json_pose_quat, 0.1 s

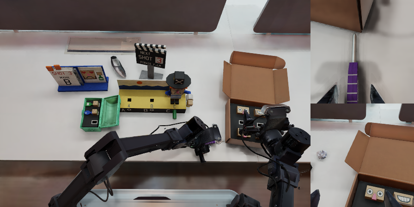R 307 -358 215, 93 8 -35, 8 -100 -3, 69. L 258 -230 23, 12 -70 -71, -99 -16 -1, 29. Camera -2 -3 876, 46 -1 -89, 0 -100 1
{"right": {"position": [0.307, -0.358, 0.215], "rotation": [0.034, -0.821, -0.025, -0.570], "gripper": 0.069}, "left": {"position": [0.258, -0.230, 0.023], "rotation": [0.247, 0.703, -0.598, 0.294], "gripper": 0.029}}

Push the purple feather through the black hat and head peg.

{"right": {"rotation": [0.033, -0.821, -0.025, -0.570], "gripper": 0.070}, "left": {"position": [0.259, -0.231, 0.019], "rotation": [0.242, 0.709, -0.595, 0.291]}}
